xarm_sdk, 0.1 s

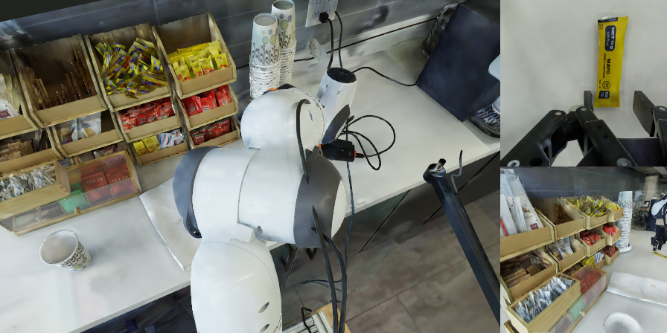R 462 -410 35, 1 3 -100, 49 87 3, 46. Camera 0 -6 860, 52 -21 -83, -39 -92 -1
arm.set_servo_cartesian([461.5, -409.6, 34.9, 178.4, -0.5, 150.5])
arm.set_gripper_position(445)

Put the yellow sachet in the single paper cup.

arm.set_servo_cartesian([460.2, -408.3, 25.5, 178.4, -0.2, 150.5])
arm.set_gripper_position(443)
